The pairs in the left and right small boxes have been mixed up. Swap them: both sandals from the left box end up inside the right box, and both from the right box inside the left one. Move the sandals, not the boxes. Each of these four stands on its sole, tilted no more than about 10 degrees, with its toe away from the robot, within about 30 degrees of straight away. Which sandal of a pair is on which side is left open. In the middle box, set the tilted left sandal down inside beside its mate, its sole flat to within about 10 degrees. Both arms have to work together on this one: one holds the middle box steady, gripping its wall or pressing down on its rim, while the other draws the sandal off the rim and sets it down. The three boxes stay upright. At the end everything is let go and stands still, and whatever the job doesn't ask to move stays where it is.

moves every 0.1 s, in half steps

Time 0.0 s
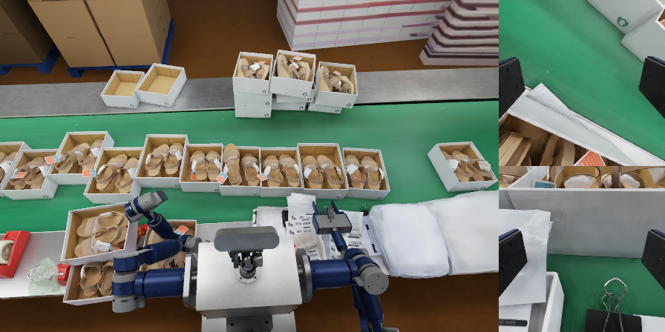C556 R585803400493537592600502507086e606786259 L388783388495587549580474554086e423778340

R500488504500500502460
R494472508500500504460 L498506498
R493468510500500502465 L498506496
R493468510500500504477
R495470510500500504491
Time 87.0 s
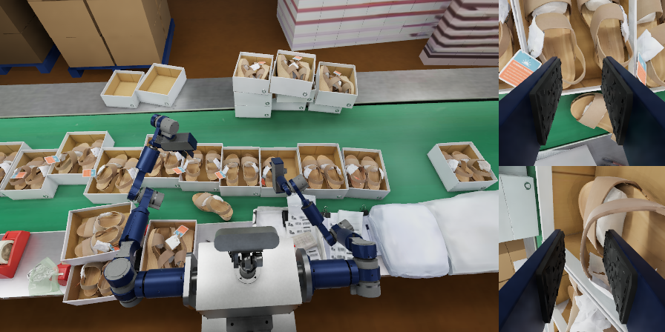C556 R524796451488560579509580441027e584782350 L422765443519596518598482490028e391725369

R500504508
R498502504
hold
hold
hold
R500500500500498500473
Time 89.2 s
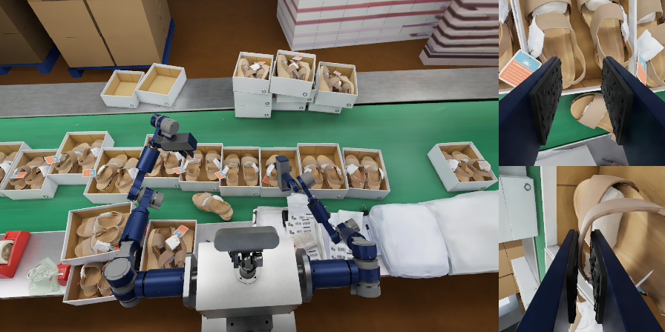C556 R530795452485561578513579440007e591780351 L422765443519596518598482490028e391725369

R526500502498494498493
R526500502498496498493
R526500502500496498493
R526500502500494498493
R526500502
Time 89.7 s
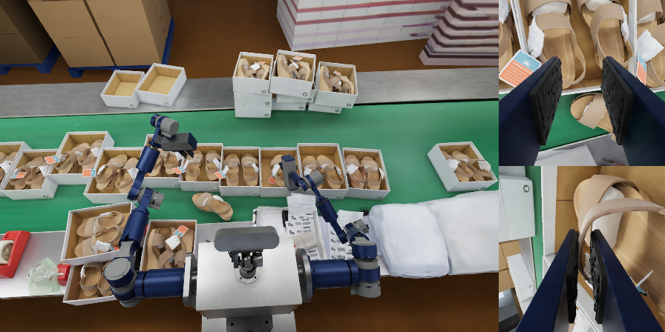C556 R537795452482562576517578440007e599779351 L422765443519596518598482490028e391725369

R522500501498496500493
R520500501
R518500503500498498493
R512500503
R510500501500498500493
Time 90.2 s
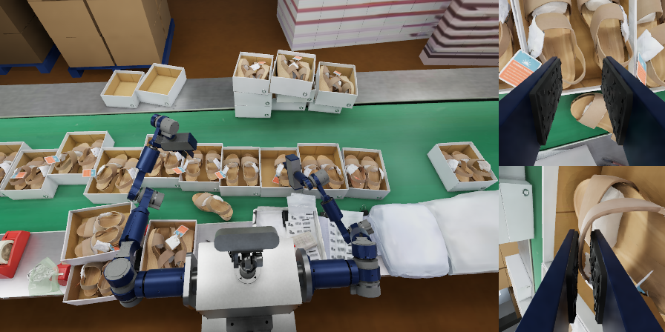C556 R542795453481563575519578440007e603778351 L422765443519596518598482490028e391725369

R512502501
R512504501500496500493
R510502501
R510502501
R508502500498498498493
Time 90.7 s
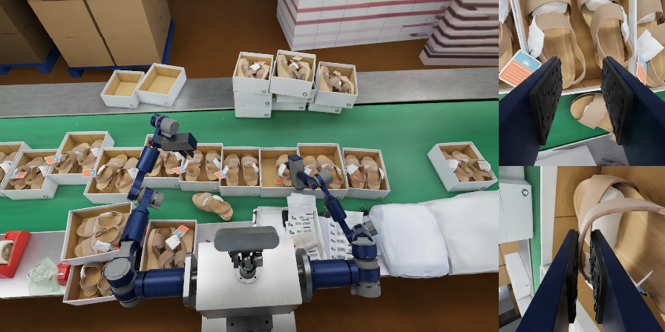C556 R544795453480563575520578440007e607778350 L422765443519596518598482490028e391725369

R508502500
R508502500
R508502500
R508502500500498500493
R508502500
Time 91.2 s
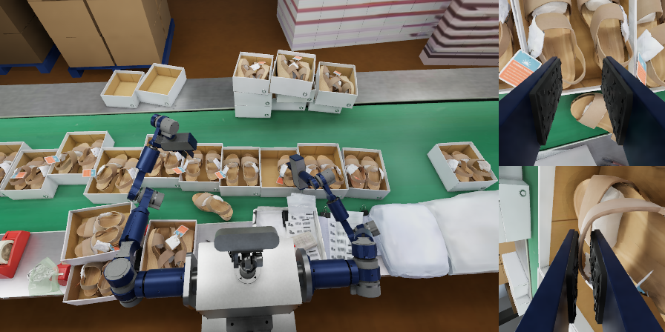C556 R547796453479564574522577440007e609777350 L422765443519596518598482490028e391725369

R508502500
R508502500500498500493
R508502500
R508502500500498498493
R504500500
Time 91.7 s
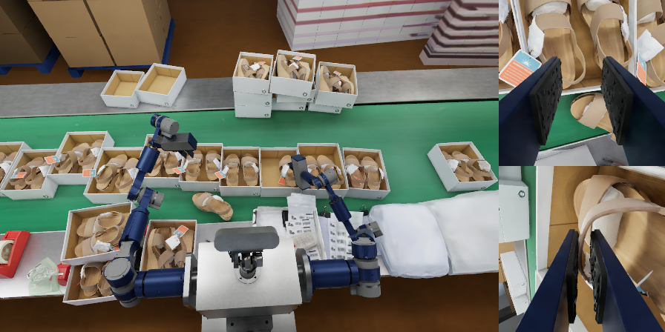C556 R549797453479564574523577440007e611777349 L422765443519596518598482490028e391725369

hold
hold
hold
R500500500500500500519
R502498498500500500519
R503490490500500500507
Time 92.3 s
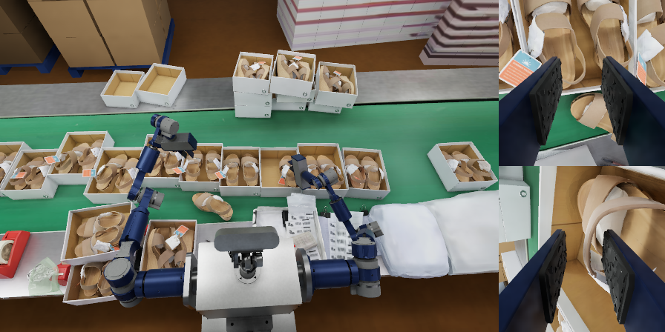C556 R549795453478563574523577441025e612776349 L422765443519596518598482490028e391725369

R505484482
R505484480
R505482480
R507482480
R505488486
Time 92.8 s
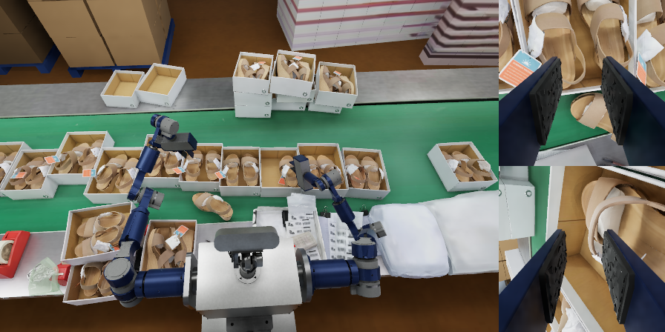C556 R550790448478563575523578441025e614775349 L422765443519596518598482490028e391725369

R503486490
R503478490
R502474492
R502474492
R503476490
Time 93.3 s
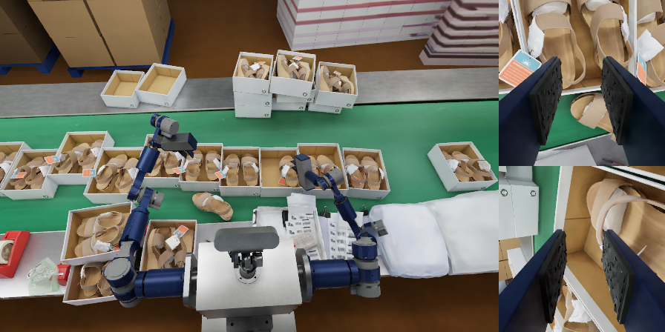C556 R551784446478563574523577441025e615773351 L422765443519596518598482490028e391725369

R502482492
R502480494
R502476494
R502474494
R502474494
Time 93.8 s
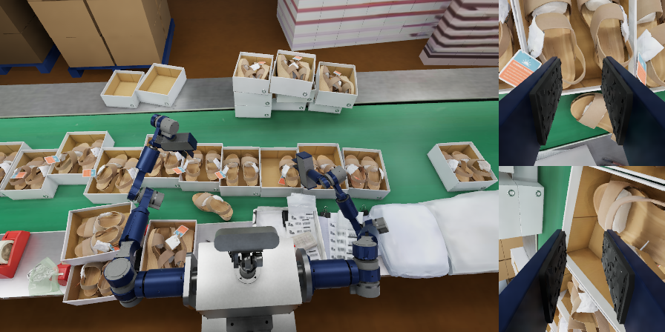C556 R551778444478563574523577441025e616771353 L422765443519596518598482490028e391725369

R502474494
R500478494
R500490498
hold
hold
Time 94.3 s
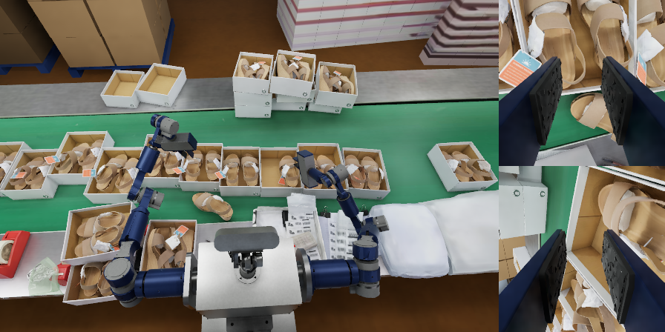C556 R551774443478563575523578441025e615769355 L422765443519596518598482490028e391725369

hold
L500502502500498500500e500500500
L498508506500494500500e500508500
L495518510502486502500e500518498
L497528516506480504500e500532496
L497536518508476504500e502540496
L497542520508472504500e502546494
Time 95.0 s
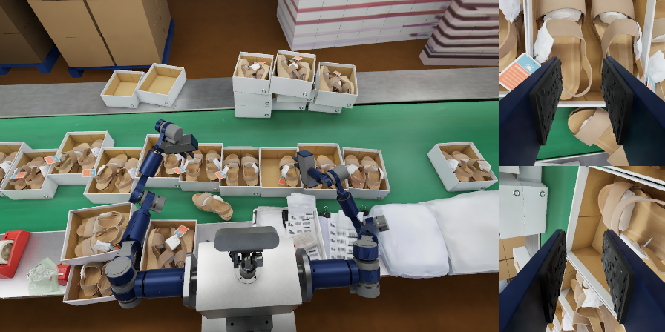C556 R551774443478563575523578441025e615769355 L421771446513596525599485507028e391733368

L499544522510468503500e503550490
L503544522514466501500e503558488
L507546520516464499500e503564484
L511544519518464495500e503566480
L515540515521464491500e503568476
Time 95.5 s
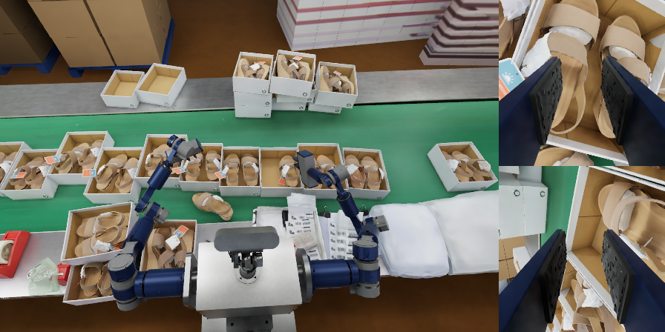C556 R551774443478563575523578441025e615769355 L422782452504590542590479537028e392748365

L521538511521462487500e504568472
L526532508521464483500e506566470
L530524502523466479500e506566464
L532520496523468477500e504564462
L535514490522470475500e506560460
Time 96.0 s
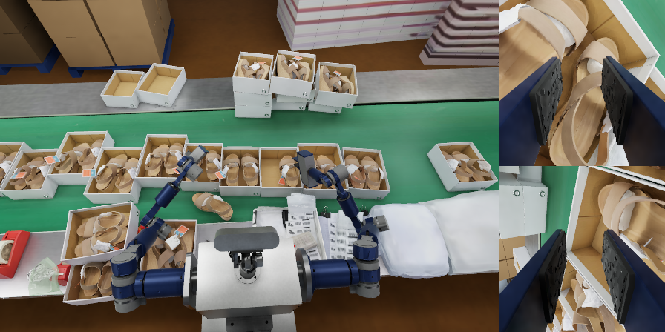C556 R551774443478563575523578441025e615769355 L430788453502579562567453557028e394765356

L535508486520472471500e506556460
L535502486520476469500e504550460
L531498484518478469500e504546460
L527496480514480471500e506540464
L525494479514482473500e506534466
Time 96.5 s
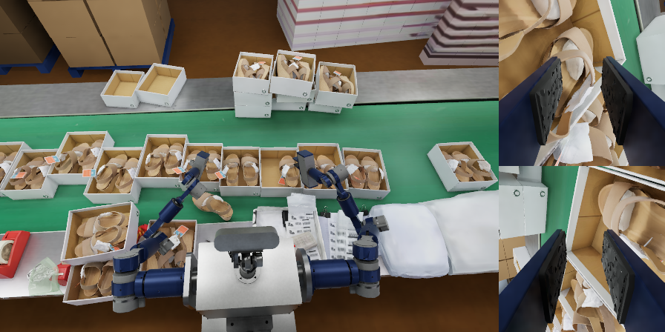C556 R551774443478563575523578441025e615769355 L438787449508565575536428559028e395777346

L521492483511486477500e506528470
L515494485507490480500e505520478
L511494489505492486500e503514484
L506496494502496492500e503508490
L504498498e500504496
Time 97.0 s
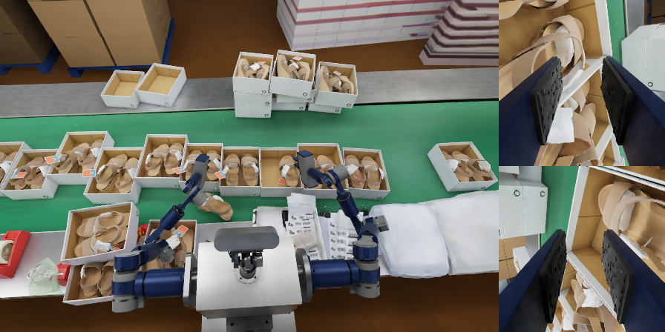C556 R551774443478563575523578441025e615769355 L441785446511560579522421557028e396782341

hold
hold
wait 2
L503508510e502500500
L508524539502498500500e508496506
L512544563e511492511
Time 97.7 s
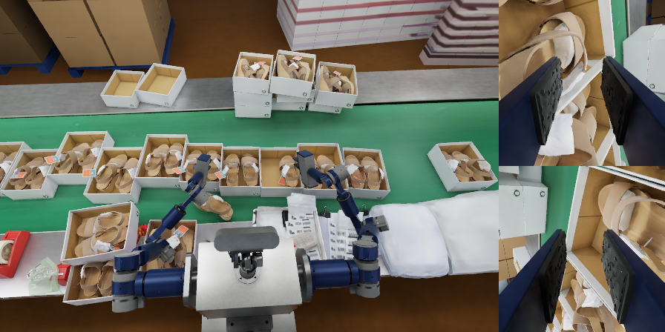C556 R551774443478563575523578441025e615769355 L443790451510560580521420557028e397782342

L514554571e513488515
L510554563502502498500e513490513
L506534540e508494506
L503514514e504496504
hold
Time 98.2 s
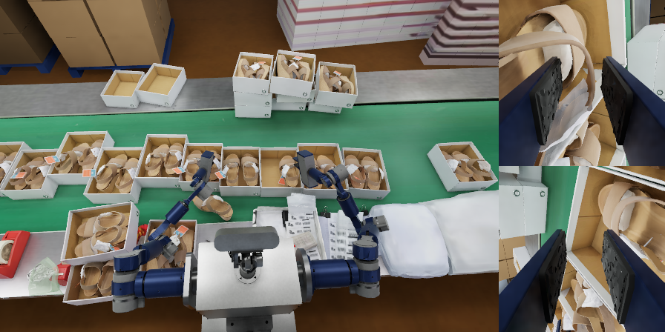C556 R551774443478563575523578441025e615769355 L444799462511559580521420556028e399780344

hold
hold
hold
L500500500500500500472
L500500500500500500472
L500502500498500500493
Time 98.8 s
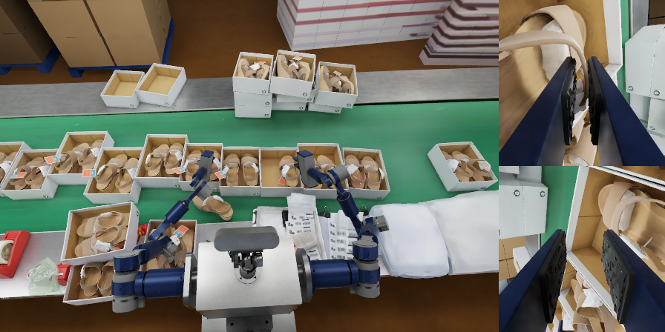C556 R551774443478563575523578441025e615769355 L444798463511558580520419556007e399779344

L500500500500500502494
L500500500500500502494
hold
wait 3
L498478500502500498494e502496504
L498422496502500496494e505486516
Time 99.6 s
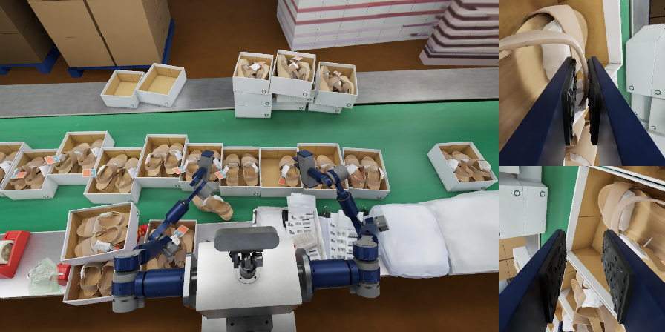C556 R551774443478563575523578441025e615769355 L444795462511559580520420556007e400778345

L497366486504498494494e512470531
L498326474506500492494e516460537
L494332460504504492494e516458537
L495364456504506494494e512464531
L498416468504506496494e509478519
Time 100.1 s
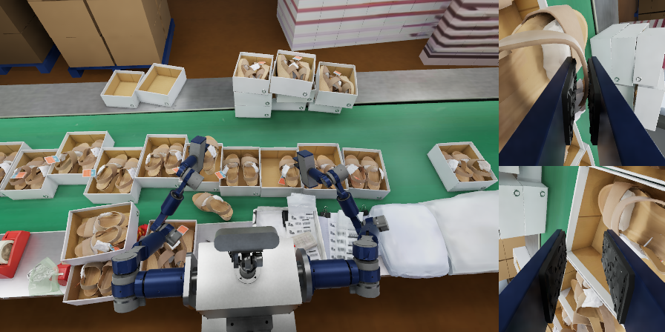C556 R551774443478563575523578441025e615769355 L443757453517555582518417552007e403770353

L501468488e504492506
L500494498
hold
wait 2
L506500502e504498502
L519504509498498498494e516494505
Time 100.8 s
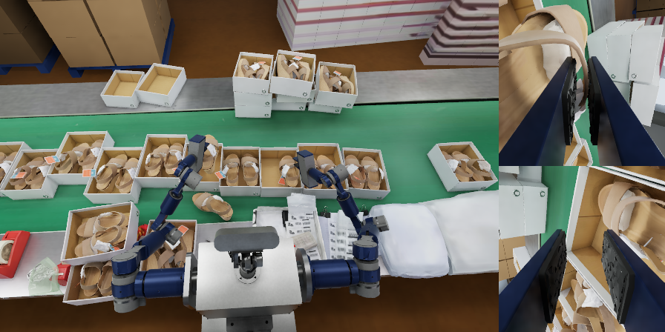C556 R551774443478563575523578441025e615769355 L444755453517555582518416552007e405768354

L539508516496498498494e532488508
L559510524496500496494e544484509
L577510527494500496494e554478509
L595512526494500496494e566470510
L609512523496500496494e572466506
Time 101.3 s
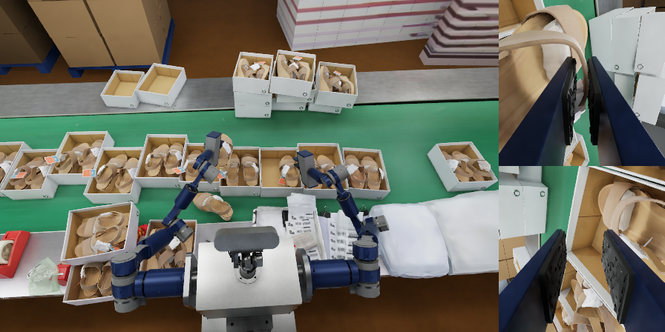C556 R551774443478563575523578441025e615769355 L463759459519558579515419556007e418762356

L619510517496502498494e576460505
L626506510496504500494e578454501
L630502500496506502494e578450497
L631504490498508502494e577450491
L627500482500508502494e571452486
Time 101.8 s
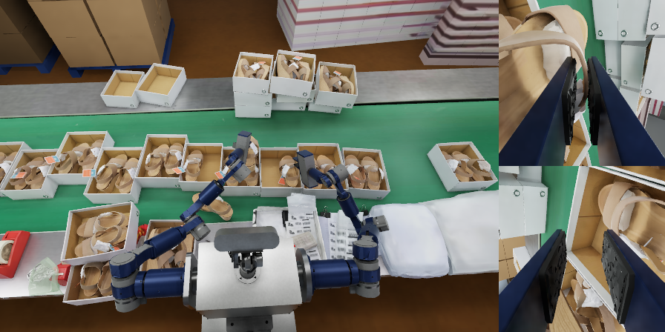C556 R551774443478563575523578441025e615769355 L497761460522561576519421558007e438751355

L620496475502508504494e567450484
L604496472502508506494e557454481
L590496471502508504494e549458481
L574494474504506504494e539466482
L551496479e527474488
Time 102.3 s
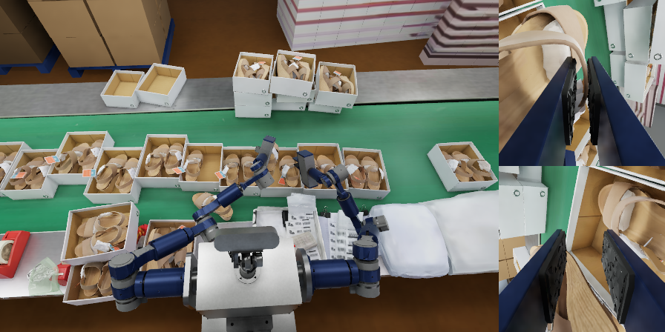C556 R551774443478563575523578441025e615769355 L521761453524561576526421555007e451740351

L529496486500502502494e514484493
L512496495e506496496
hold
hold
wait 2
L498544506e492526498
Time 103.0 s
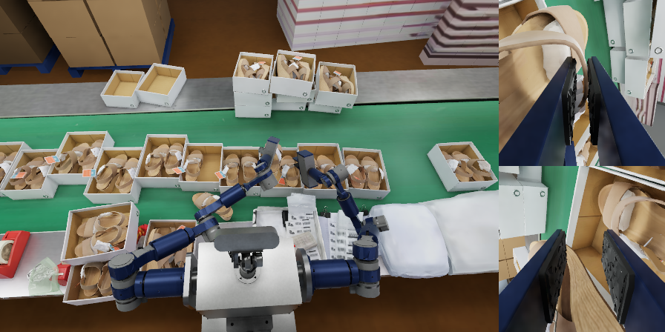C556 R551774443478563575523578441025e615769355 L525760452525560576527420554007e453739350

L494630506496502500494e483564491
L492648500e481568489
L492580498e488536493
L500514498
hold
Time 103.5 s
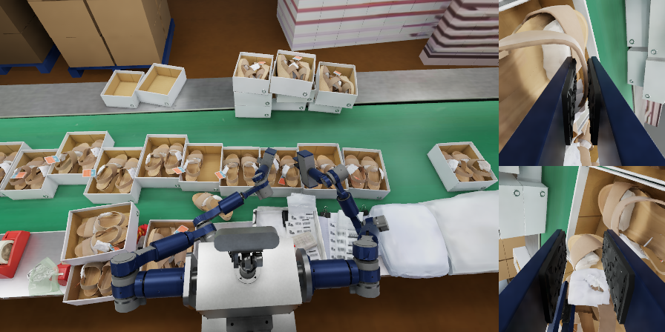C556 R551774443478563575523578441025e615769355 L523782452525562574527422556007e450749348

hold
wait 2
L500530502e498510496
L502588500502498498494e493532490
L502598494e491540487
L500554492e494524492
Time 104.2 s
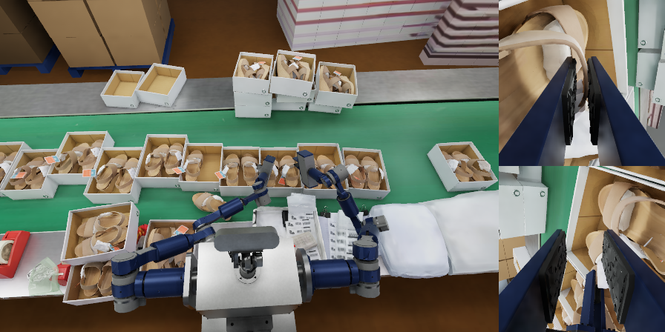C556 R551774443478563575523578441025e615769355 L523797452524561575526421556007e450753346

L498510498
hold
hold
hold
hold
L500500500502500498529
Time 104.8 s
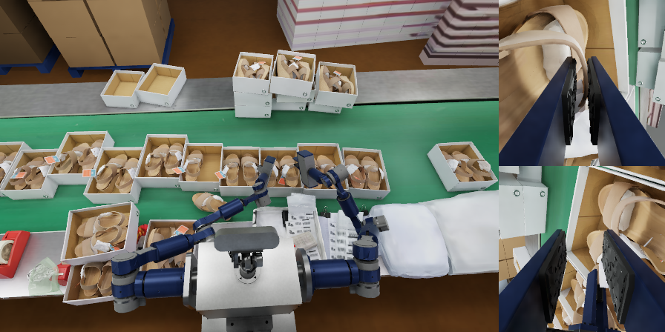C556 R551774443478563575523578441025e615769355 L524797452525561576526421555015e450753346

L500500500502500498529
L498502498500500500512
hold
hold
hold
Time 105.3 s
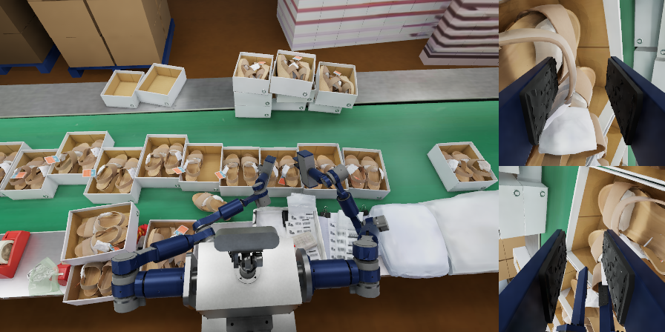C556 R551774443478563575523578441025e615769355 L524795452526560576525420554035e449754346

hold
L500494496e500502498
L499482486e496514494
L494470474e493528488
L488466463e493536482
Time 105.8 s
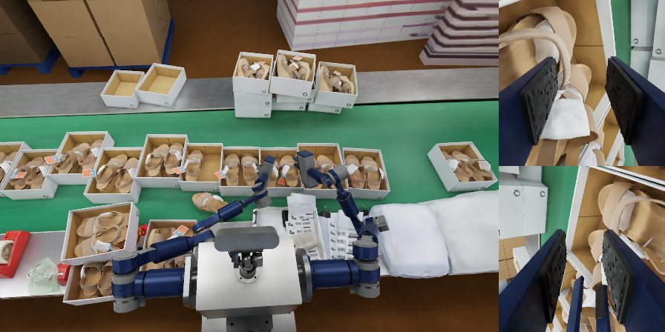C556 R551774443478563575523578441025e615769355 L523790448526559576525420554035e448758344

L485468457e491540477
L484474459e493534480
L488486471e495522486
L495496488e498508494
L498502498
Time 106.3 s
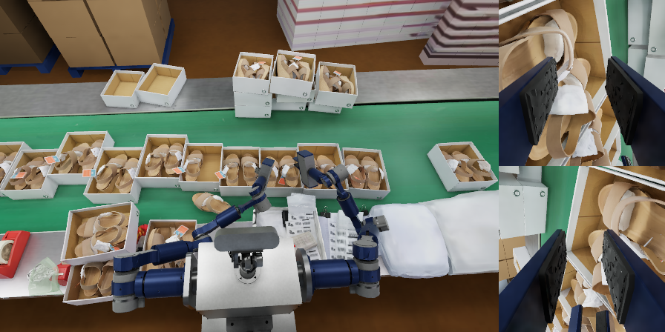C556 R551774443478563575523578441025e615769355 L521785441526559576525420554035e447764340

hold
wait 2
L494500498498500502500e498502500
L478498493498500506500e496504500
L459496486495500512500e492512498
L441498474493500516500e488516495
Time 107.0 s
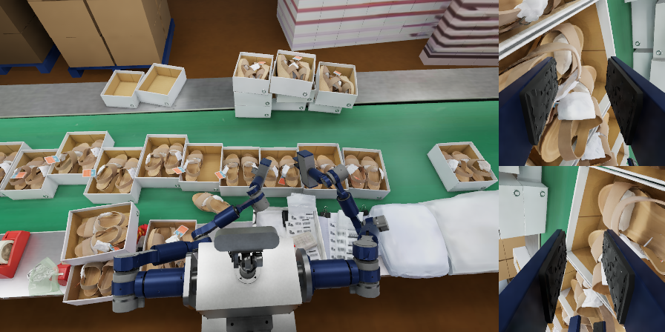C556 R551774443478563575523578441025e615769355 L514784438522563575530423556035e446766340

L428498464489502519500e484520495
L417498453485506521500e482520495
L411502441483510523500e480524493
L406506428480512525500e479526491
L407508418479516523500e479526491
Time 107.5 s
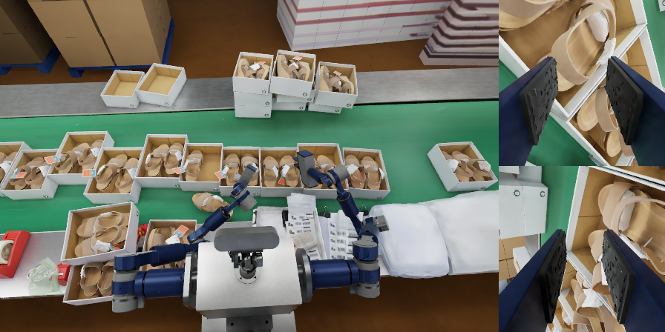C556 R551774443478563575523578441025e615769355 L490785423512577562551441563035e441771338

L407510412479520523500e477526489
L411512409479522521500e479524489
L421512411479522517500e481520491
L431510420481522515500e483518491
L440506432485520511500e486514493
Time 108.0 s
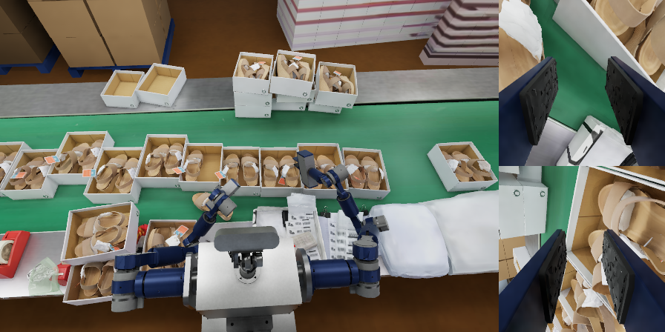C556 R551774443478563575523578441025e615769355 L469787400509589545572463559035e436777336

L457506449490514507500e488510493
L476504470494508504500e494506498
L491502489e498502500
hold
hold
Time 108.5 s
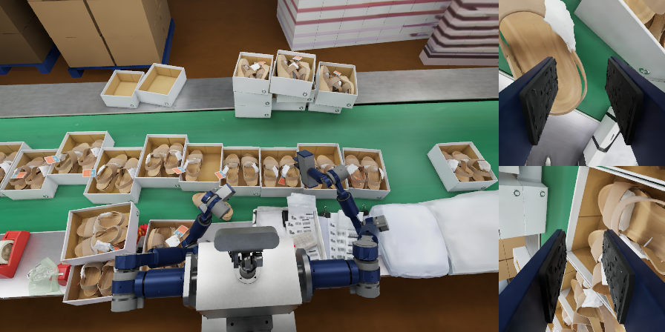C556 R551774443478563575523578441025e615769355 L464788394509591541576467556035e434779335

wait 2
L510528507e495512490
L527582516500498502500e480534465
L527594512e476538461
L510548501e487520479
L500512498
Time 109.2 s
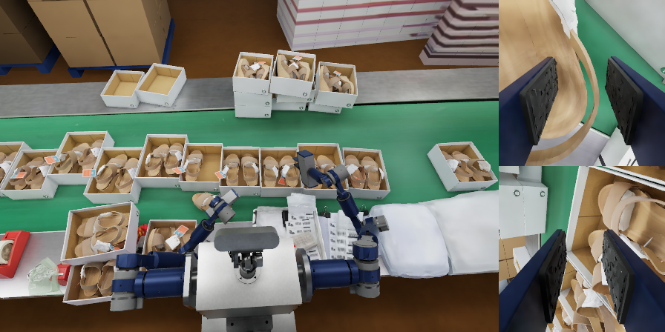C556 R551774443478563575523578441025e615769355 L468803396507591540577469556035e431784329

hold
hold
hold
L500500502500500500465
L500500500500500500465
L500500500500500500487
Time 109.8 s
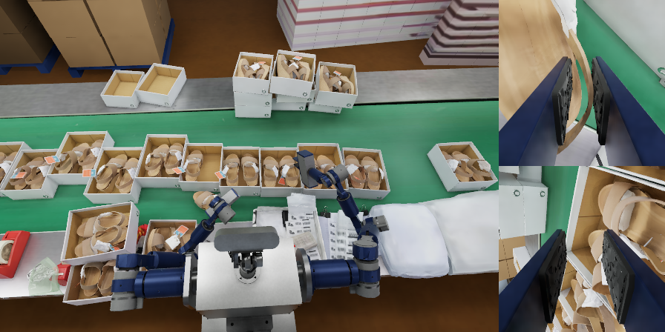C556 R551774443478563575523578441025e615769355 L468803396508591540576468557013e431784329

L500500500500500500488
L500500500502500500488
L500488500
L500476500
L502472502
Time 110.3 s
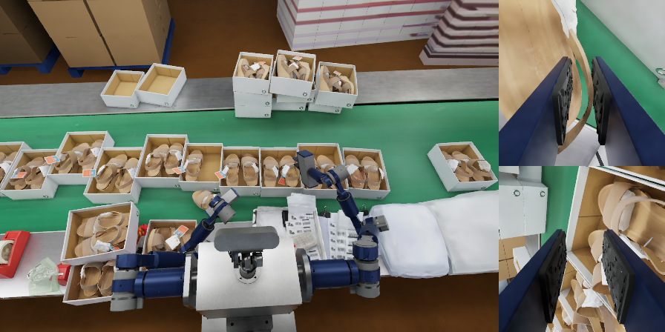C556 R551774443478563575523578441025e615769355 L468800396507591541576469557013e432783330

L502470500
L500470500
L500472502e524484503
L502472502e526484502
L502474500
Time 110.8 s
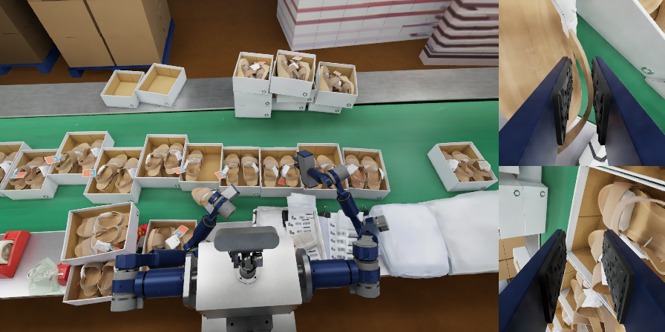C556 R551774443478563575523578441025e615769355 L468793396507591541576469557013e437779332

L500474500
L500472500
L500472500
L500472500
L502472500
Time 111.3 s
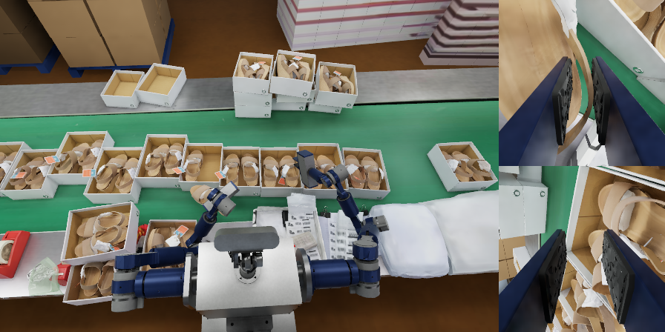C556 R551774443478563575523578441025e615769355 L468786395507591540576469557013e440775335

L502472502
L500470502
L500474500e520482503
L500476500500504500490e518482503
L502474502500506500490
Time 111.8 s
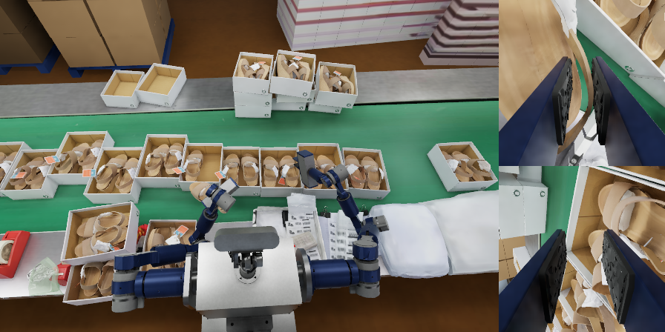C556 R551774443478563575523578441025e615769355 L468779396508591540577469556013e443771337

L500472504500506500490
L500470502500506500490
L500470502500506500490
L500474502500506500490
L500474506502520500490
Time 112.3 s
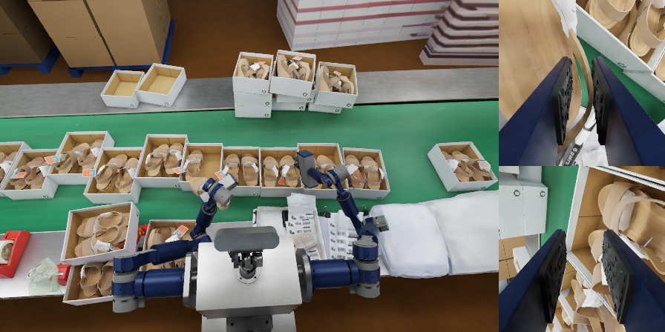C556 R551774443478563575523578441025e615769355 L468771396511591539582469549013e445764342

L499474510502534500490
L497474510500536500490
L495474510500534500490
L498484506500520498490
L500494502
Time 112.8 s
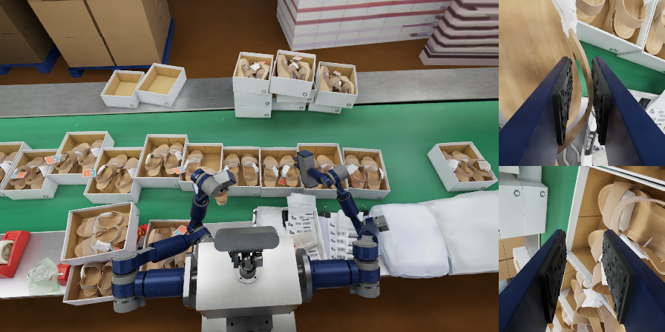C556 R551774443478563575523578441025e615769355 L468766398521591535591469526013e443760347

hold
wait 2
L500502506502502504490e496500504
L497508524501512510490e483496513
L491516548499522514490e468488528
L484520567497530518490e456480539
